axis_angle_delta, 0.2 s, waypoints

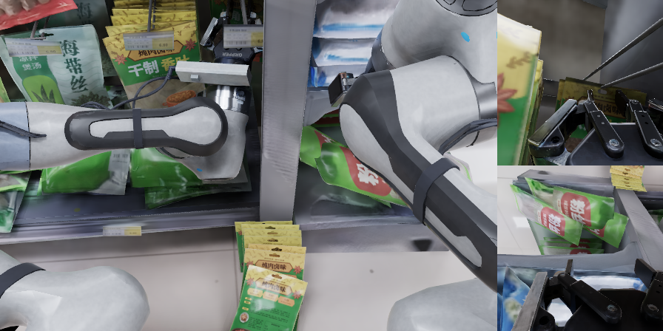R 344 -187 567, 46 -3 -89, -3 100 -4, 88. L 657 -8 538, 81 -20 55, -32 -94 13, 37. Camera -212 59 1130, 62 -6 -78, -10 -100 0

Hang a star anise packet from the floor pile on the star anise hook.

left position: -2.4 0.1 0.3; rotation: -0.56 -0.34 -0.76 1.2; gripper: 3.8
